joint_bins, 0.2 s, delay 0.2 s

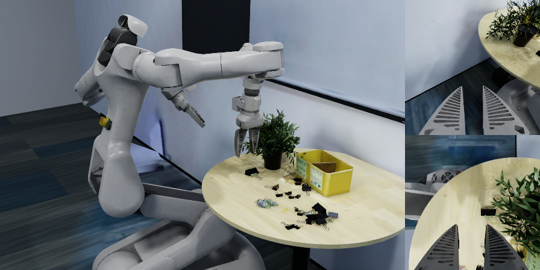R joints 29 -33 -101 -117 50 -70 43, 270 -27 122, -1 10 -100, 99 12 0, 60. L joints 103 42 -43 -135 -22 71 -47, 277 394 112, 59 -26 -76, -40 -92 0, 40. Base. Camera -601 -1520 819, 39 85 -34, 91 -42 0

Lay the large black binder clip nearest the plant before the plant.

128 128 128 128 128 128 128 130 128 128 128 128 128 128 128 86 133 124 130
